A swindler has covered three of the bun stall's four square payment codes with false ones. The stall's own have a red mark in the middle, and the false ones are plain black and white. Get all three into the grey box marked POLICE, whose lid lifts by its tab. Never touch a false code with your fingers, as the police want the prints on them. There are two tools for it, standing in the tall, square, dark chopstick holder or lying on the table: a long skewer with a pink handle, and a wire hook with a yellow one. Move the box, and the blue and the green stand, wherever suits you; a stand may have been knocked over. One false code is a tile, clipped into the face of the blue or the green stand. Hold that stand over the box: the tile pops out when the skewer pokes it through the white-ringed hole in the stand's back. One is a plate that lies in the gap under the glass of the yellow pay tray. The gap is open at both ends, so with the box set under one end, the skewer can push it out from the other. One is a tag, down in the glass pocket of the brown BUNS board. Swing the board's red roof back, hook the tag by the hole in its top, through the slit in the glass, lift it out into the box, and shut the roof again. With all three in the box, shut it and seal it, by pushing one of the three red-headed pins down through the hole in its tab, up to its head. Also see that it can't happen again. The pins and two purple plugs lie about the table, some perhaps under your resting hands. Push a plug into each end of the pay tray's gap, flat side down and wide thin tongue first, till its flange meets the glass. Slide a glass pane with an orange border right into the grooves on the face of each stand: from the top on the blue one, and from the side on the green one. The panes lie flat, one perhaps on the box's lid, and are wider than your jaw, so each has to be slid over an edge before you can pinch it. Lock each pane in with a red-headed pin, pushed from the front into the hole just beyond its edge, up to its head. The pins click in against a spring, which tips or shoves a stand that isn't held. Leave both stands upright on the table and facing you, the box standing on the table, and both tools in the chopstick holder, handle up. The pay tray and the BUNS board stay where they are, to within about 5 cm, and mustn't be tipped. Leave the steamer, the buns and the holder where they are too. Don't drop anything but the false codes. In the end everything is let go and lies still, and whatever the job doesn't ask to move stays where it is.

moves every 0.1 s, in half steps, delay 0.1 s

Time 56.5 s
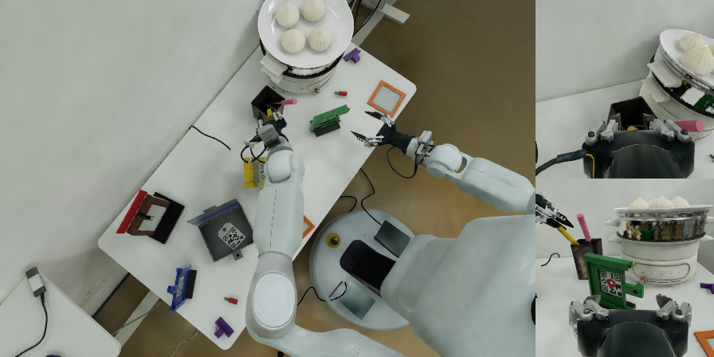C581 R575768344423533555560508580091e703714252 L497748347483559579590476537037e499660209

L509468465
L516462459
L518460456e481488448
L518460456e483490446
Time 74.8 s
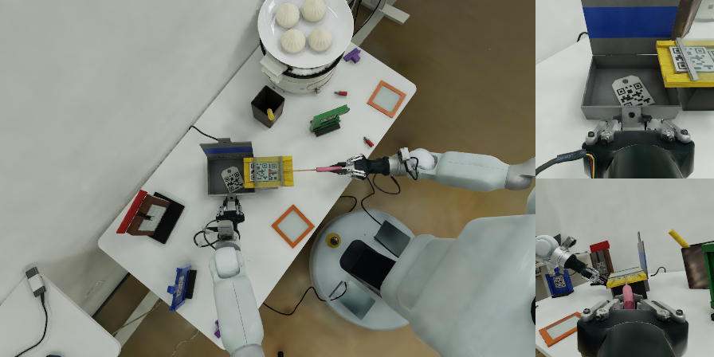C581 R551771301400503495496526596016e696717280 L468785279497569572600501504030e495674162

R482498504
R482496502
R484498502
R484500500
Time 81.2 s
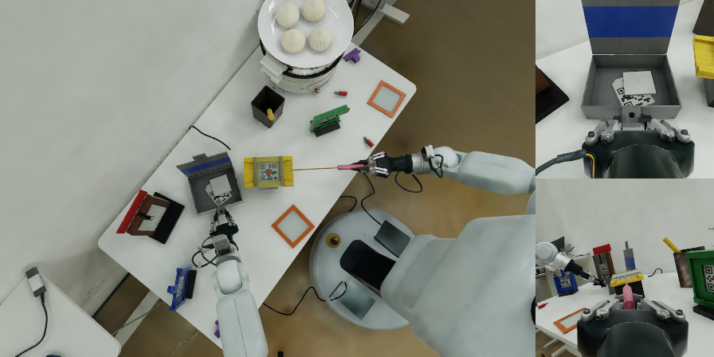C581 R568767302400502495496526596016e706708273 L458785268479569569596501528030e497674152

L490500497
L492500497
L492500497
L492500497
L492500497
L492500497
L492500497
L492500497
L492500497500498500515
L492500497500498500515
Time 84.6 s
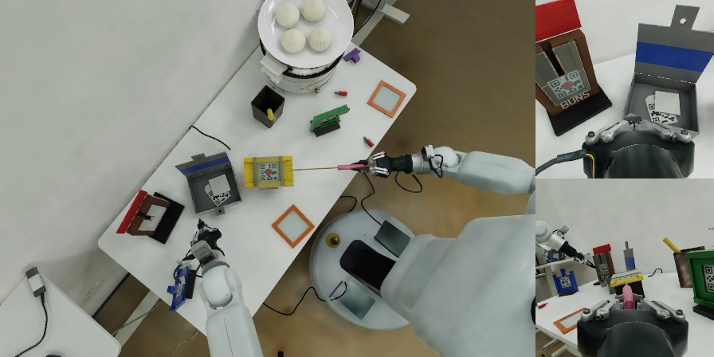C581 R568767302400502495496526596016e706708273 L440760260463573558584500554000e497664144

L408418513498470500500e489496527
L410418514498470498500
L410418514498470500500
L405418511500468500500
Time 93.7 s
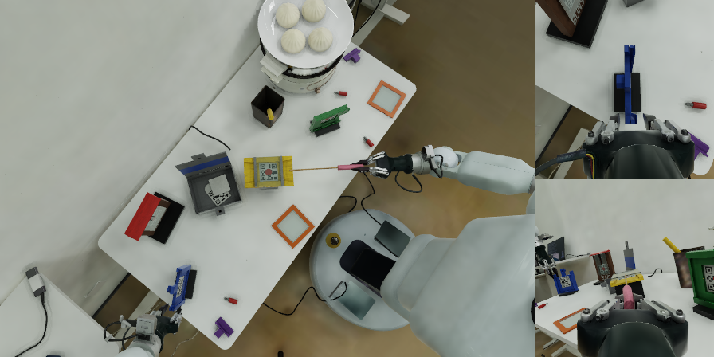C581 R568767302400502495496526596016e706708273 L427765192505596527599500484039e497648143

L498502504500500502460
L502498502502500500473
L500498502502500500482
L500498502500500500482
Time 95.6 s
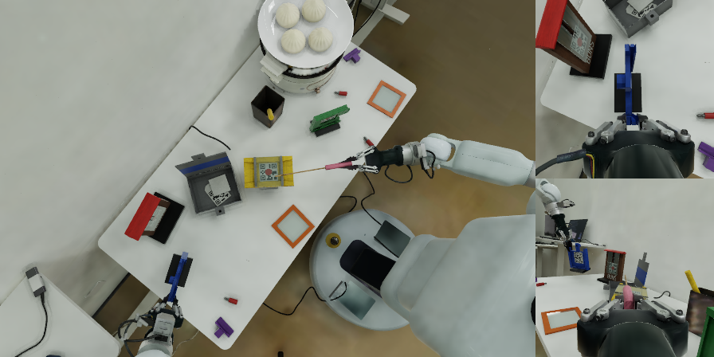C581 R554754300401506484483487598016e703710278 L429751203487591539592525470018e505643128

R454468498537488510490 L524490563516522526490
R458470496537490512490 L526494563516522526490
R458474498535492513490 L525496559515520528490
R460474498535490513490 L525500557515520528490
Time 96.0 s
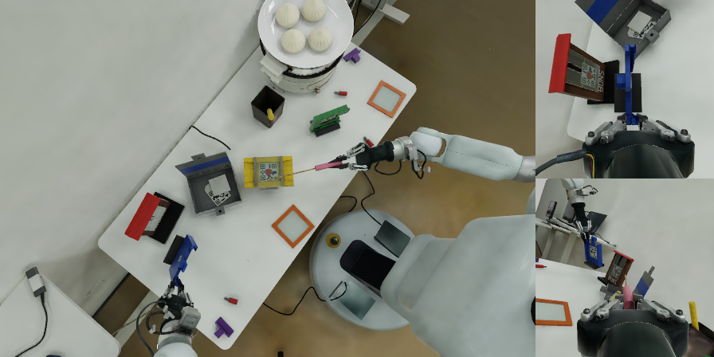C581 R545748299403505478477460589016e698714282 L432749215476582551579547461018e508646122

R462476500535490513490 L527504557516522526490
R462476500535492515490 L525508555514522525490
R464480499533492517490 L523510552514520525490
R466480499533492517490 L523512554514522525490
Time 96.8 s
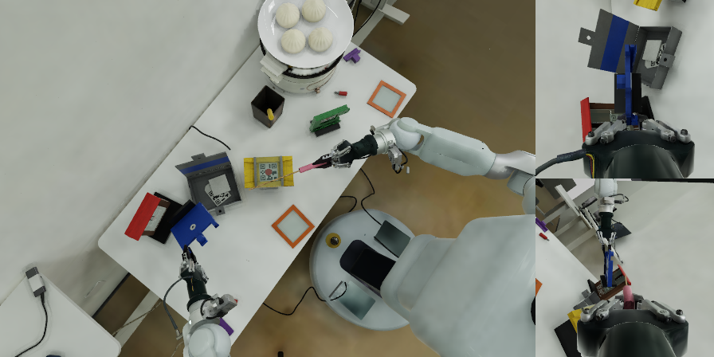C581 R532740297406497466483417554016e683723286 L439749239466555577538582458018e506652125

R470484497532490519490 L513518549514518525490
R472488497534490519490 L515522550513520527490
R472490497535488517490e468470579 L514530546511520527490
R474488498533488517490e463474571 L512530545511518527490
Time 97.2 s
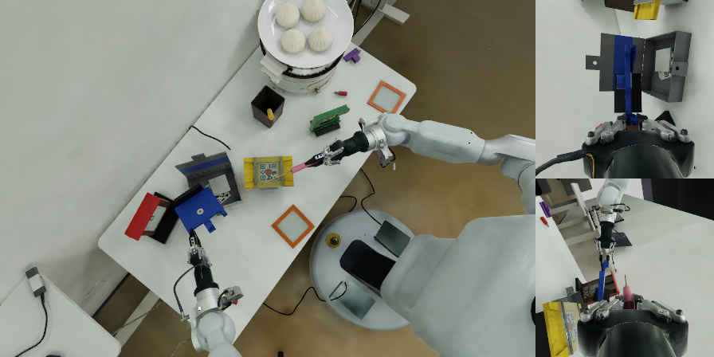C581 R526736297409492459494405532016e677721297 L442751251469539587514592464018e501658134

R474488502533488517490 L510534541513518527490
R472488499533490517490 L510536541513520527490e488566559
R470484501532490519490 L506542539511520527490e494574562
R470482499530488521490e451480548 L503542536513518527490
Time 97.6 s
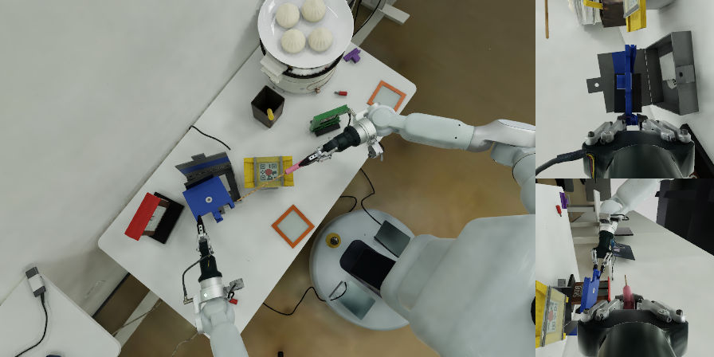C581 R520733296415491448508400505016e668717308 L445758262478521595487596475018e497671149

R470484499530488521490e448472555 L505544535513518529490
R474490502534488519490 L505546533513518529490
R474488502532488519490 L496530516506508517490
R470484501530488519490e445470545 L492516499
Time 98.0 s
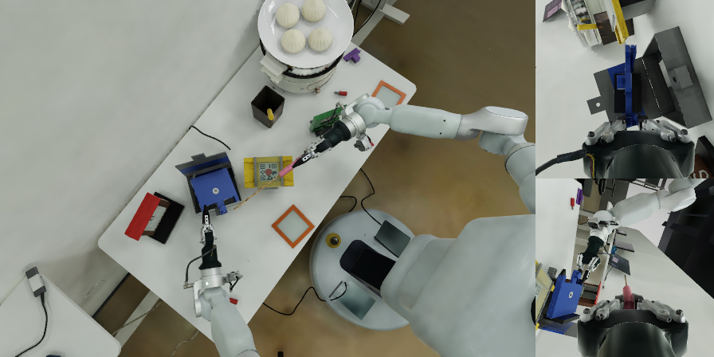C581 R516731295421491440521403486016e659714315 L447764269487510599469594487018e498683162

R470484499530486519490e443462549 L491500493
R474490502534484519490 L496500498
R471488505532486519490
R470486501531486517490
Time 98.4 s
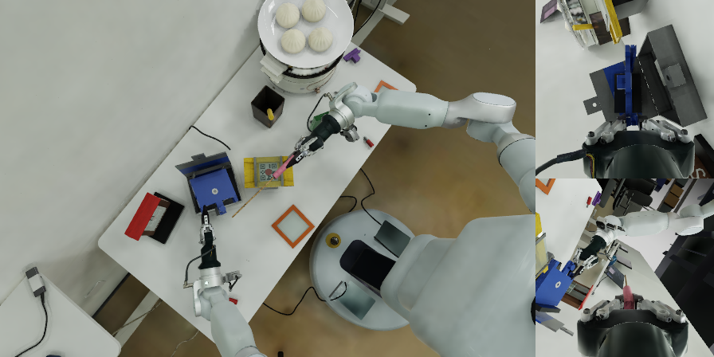C581 R510728294429495430537413469016e648709323 L446765269487510599468594486018e498685163

R470484499530486519490e443462531
R470484499532486519490e443458531
R472490499535484515490
R472484499533484517490
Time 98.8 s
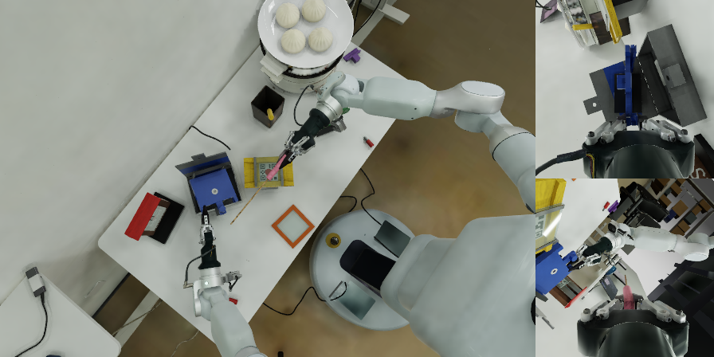C581 R505726293437503422552428455016e637703328 L446765269487510599468594486018e499685163

R470484499533484517490
R472486499533484515490
R470484499533484513490
R470484499533484513490
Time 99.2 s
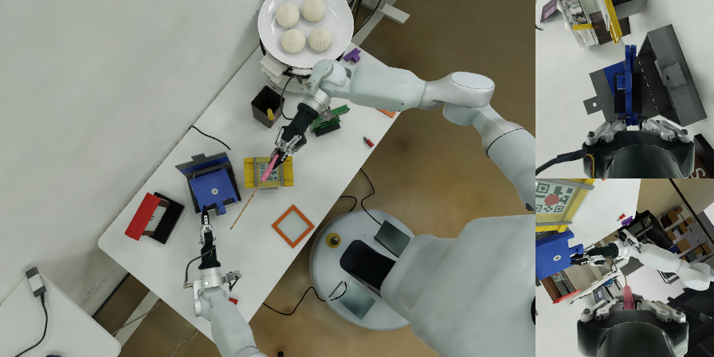C581 R500724293446516417566446447016e627696330 L446765269487510599468594486018e499685163

R472482497533484515490
R472484497533484515490
R472486497533484513490
R472484497533484511490e453442510
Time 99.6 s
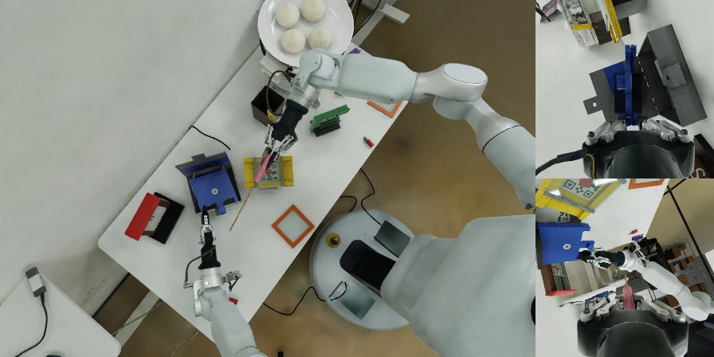C581 R495722292454531417577467445016e617689332 L446765269487510599468594486018e499685163

R472484497535484509490e457436510
R474486502538486506490
R472486499538488504490
R472484497538488504490
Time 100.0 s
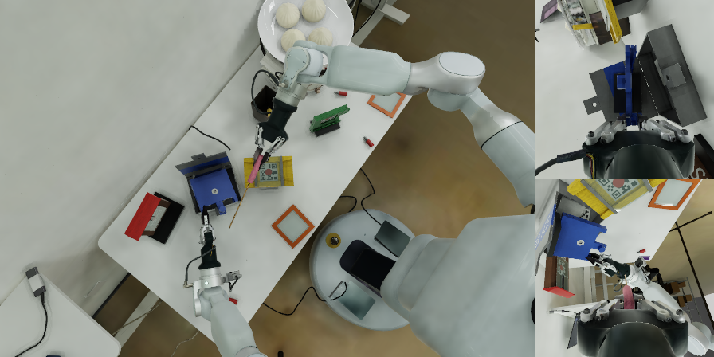C581 R490720292460549422584485447016e609678333 L446765269487510599468594486018e499685163

R474482494538486506490
R474484494538486506490
R474484496538486504490e462432494
R473484493538488504490e463426490
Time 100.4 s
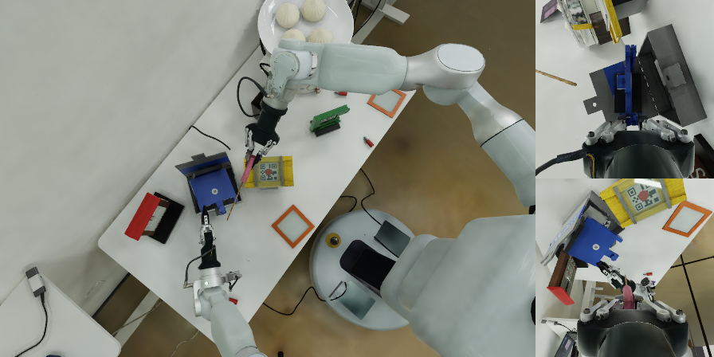C581 R485718291465567435588501453016e601668332 L446765269487510599468594486018e499685163

R474484498540488504490
R476486496540486504490
R474484496540486504490
R474484494538486504490
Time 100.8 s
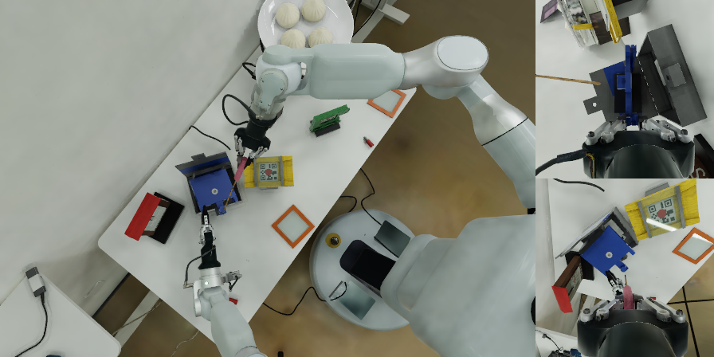C581 R480716291468582453592515464016e594655330 L446765269487510599468594486018e499685163

R474484494534488503490e466424473
R478488496530490503490e472424473
R486490503528490503490
R492494501516494502490
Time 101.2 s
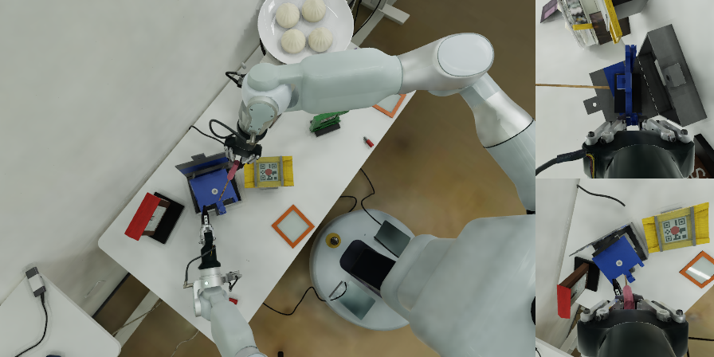C581 R475714290469591472594524477016e588642325 L446765269487510599468594486018e499685163

R492496499514496501490
R490496503518496502490e486454479
R486492497520494502490e483446472
R490490503522492502490
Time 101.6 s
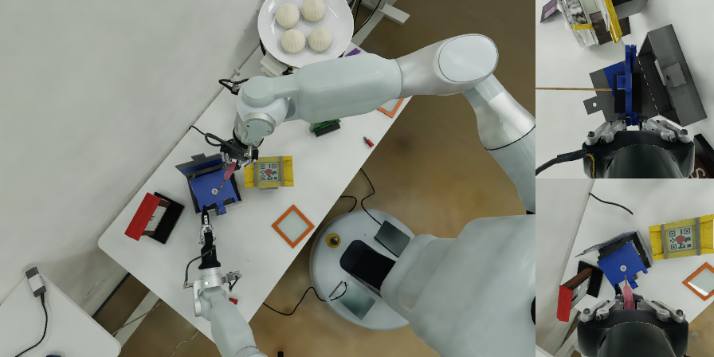C581 R473713290469593479594527481016e585637322 L446765269487510599468594486018e499685163

R494494501512496501490
hold
R500500504
R500498504
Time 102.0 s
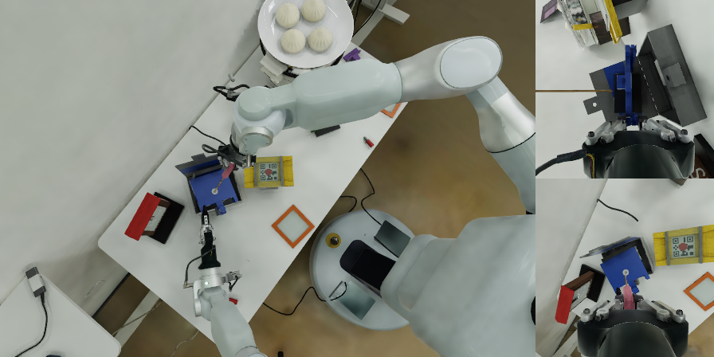C581 R472712290469594486595529486016e584633319 L446765269487510599468594486018e499685163

R500498504
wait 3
R499506506
R499514508 L500500502
R499512506
R500516504
R498516504 L498500502
R500518502498502500490e496494496
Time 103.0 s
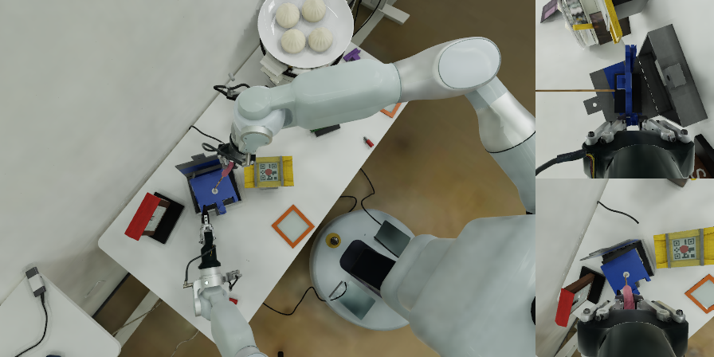C581 R472714291469594486595529485016e584634319 L446765269487510599468594486018e499685163

R498516498e495492493 L500500504
R498514502 L500500504
R496508498
R498506498
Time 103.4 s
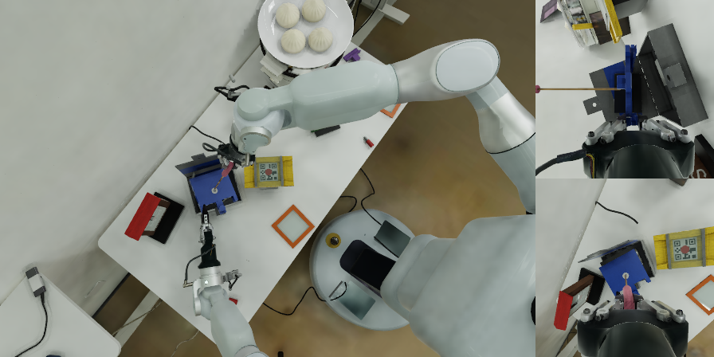C581 R471717291469594486594529484016e583633319 L446765270487510599468594486018e499686164

R500504496
R500504496
R500504496
R500502496
hold
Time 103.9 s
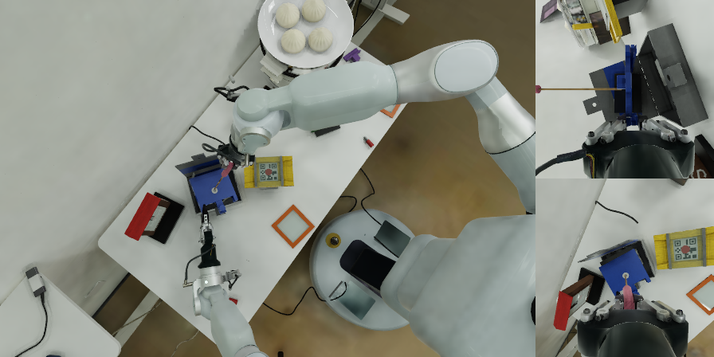C581 R471717291469594485594529484016e583633318 L446765270487510599468594486018e499686164

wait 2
R500504498
R500506498
R498508498
R498508498
R498510498
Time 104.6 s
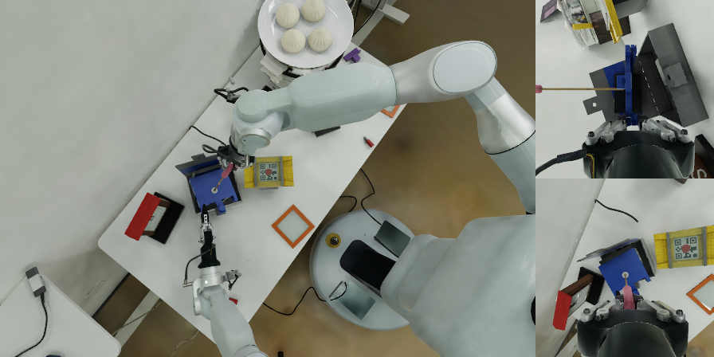C581 R471718290469594485594529485016e582634318 L446765270487510599468594486018e499686164

R498510500
R496512502
R496512502
R498512500
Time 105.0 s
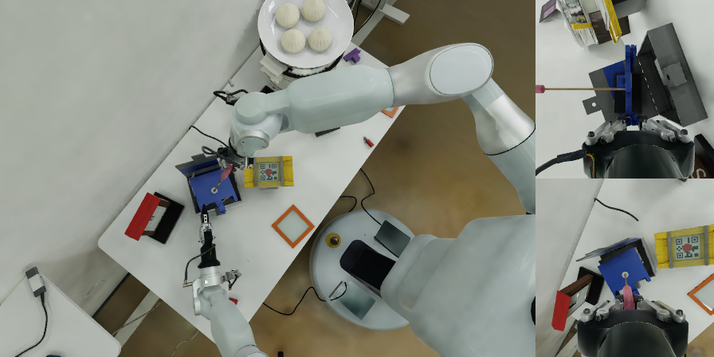C581 R470720290469594485594529484016e582635318 L445766269486510599467593486018e499686164

R498514500
R498514500
R496512500
R498506502
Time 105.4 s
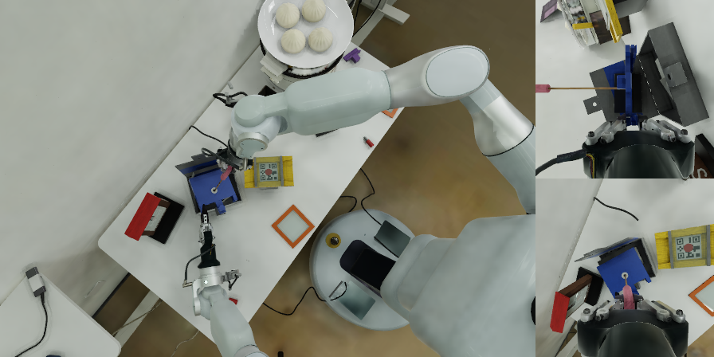C581 R470722289469594485594529484016e581636317 L446765270486510599467594486018e499686164

hold
R502494502
R504490504
R506486505
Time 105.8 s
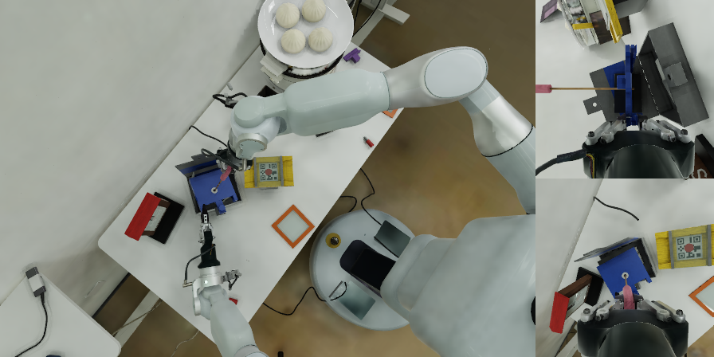C581 R470723289469594485594529485016e581636317 L446765270486510599468594486018e499686164

R506482505
R506480505
R506480505
R504484502
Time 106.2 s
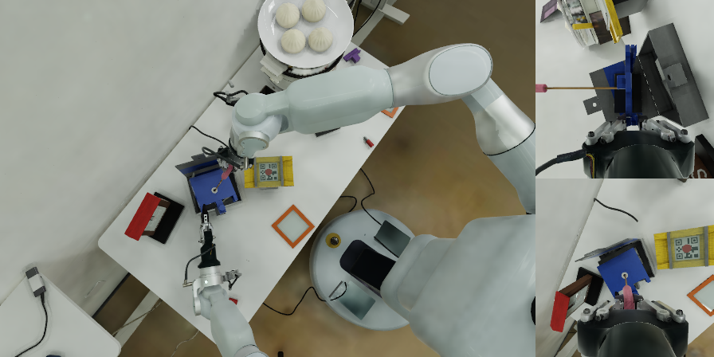C581 R471720290469594485595529485016e582635318 L446765270487510599468594486018e499686164

R504484502
R504482502
R504480504
R502484504
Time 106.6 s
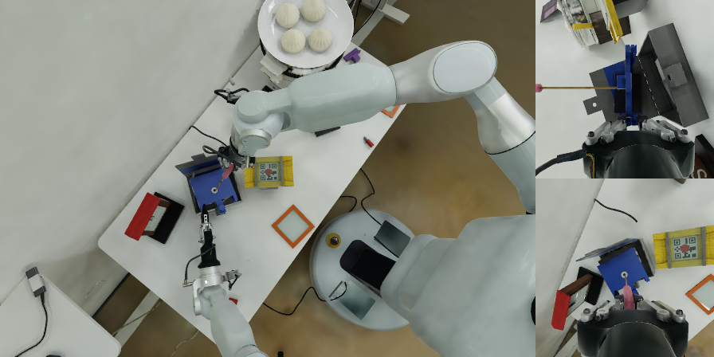C581 R472718290469594485595529485016e583634318 L446765270487510599468594486018e499686164

R504484504
R506482505
R504478504
R502482504
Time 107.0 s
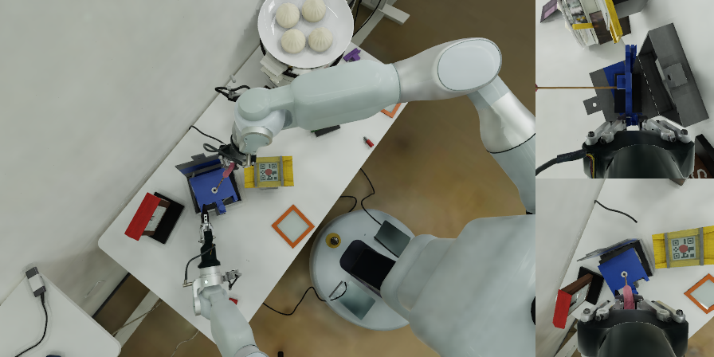C581 R472716290469594485595529485016e584632319 L446765270487510599468594486018e499686164

R502490502
R502494502
R500494502
R500494502
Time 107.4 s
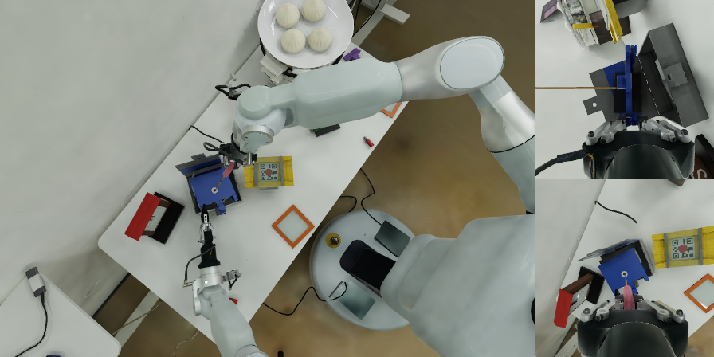C581 R473715291469594485595529485016e584632319 L446765270487510599468594486018e499686164

R500494502
R500496502
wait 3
R510478517502504498490 L502490498498498498490
R521458536504510498490 L505478494495496493490
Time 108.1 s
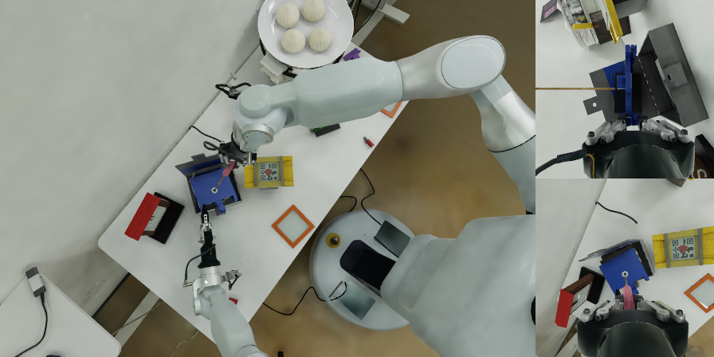C581 R473714291469594485595528484016e585631319 L446765270486510599468594486018e498684163

R523446548504514500490 L507470491491494489490
R527448549504514500490 L513470491489492485490
R527448549504514500490 L519470492488492483490
R517466532504508500490 L516478498493496489490
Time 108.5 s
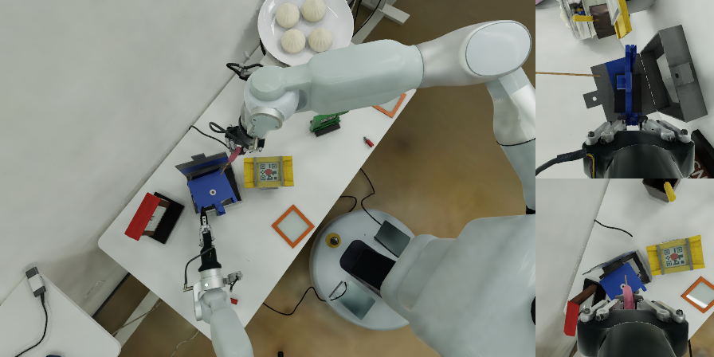C581 R478704300469595491593528476016e590625322 L446761267482520596477594476018e497675154

R519470536504508500490 L517476492491496487490
R530468545504510498490 L520482480484490480490
R526466547504510500490 L518474482488490483490
R527472549504512500490 L528478483486492481490
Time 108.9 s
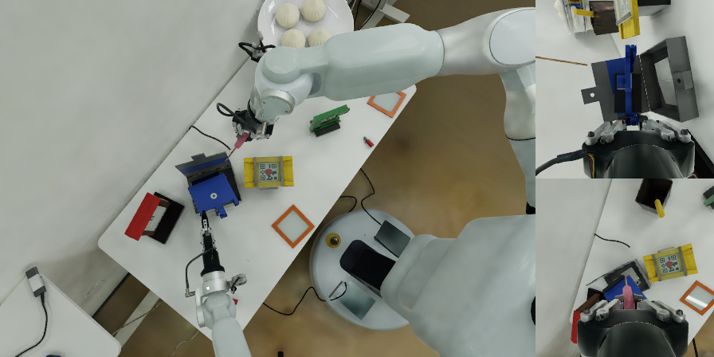C581 R483697307468595495591529471016e596621324 L448757263478531593489593466018e497665145

R535480554506512499490e537472510 L533484473480488476490
R540490562506512499490e543474512 L533480465480486474490e526464434
R542498562506514501490 L537482469480486474490e526474440
R547508559504514500490 L533484469480486474490
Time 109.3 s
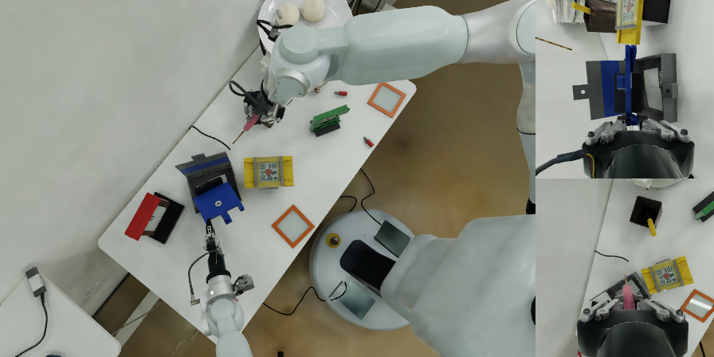C581 R491693319468595501588530463016e604617327 L454755255476552582513586450018e501657133

R549514557504512498490 L535484471480486474490
R547520557506514499490 L531486469480486474490
R547524555506514499490 L533488469480486474490
R547526551504512498490 L529492467480486476490
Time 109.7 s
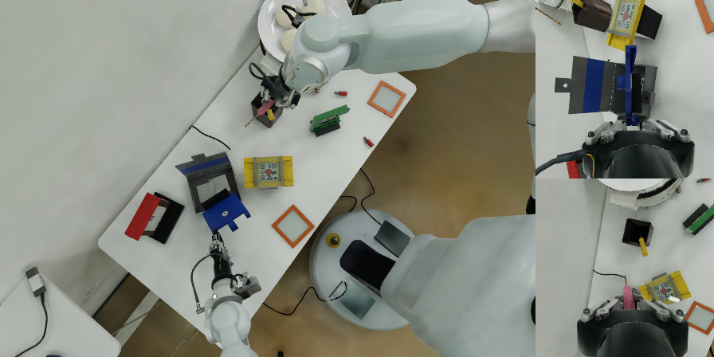C581 R499696328469595507585530456016e612616331 L460754248479567571533573441018e505653127

R547526553504512498490e541492510 L529494467478488476490
R549528551504512498490e541490508 L528496464478486476490
R551528551506514499490 L527494466480486476490
R549530551504514500490 L529498465478486474490
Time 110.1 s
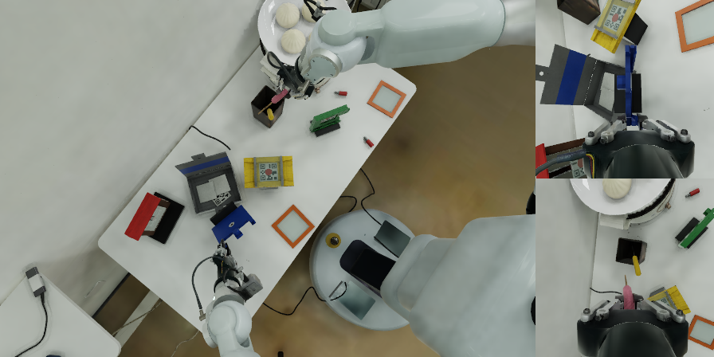C581 R508701338471595512581531450016e620616333 L466754240486581557552555435018e506650124

R548530549504512498490 L526500464478484474490
R549530551504514498490e534498505 L523504466478486476490e495504508
R544528544504512498490e530494503 L519508468480488480490e493508509
R533518531504508498490 L512508481487490487490
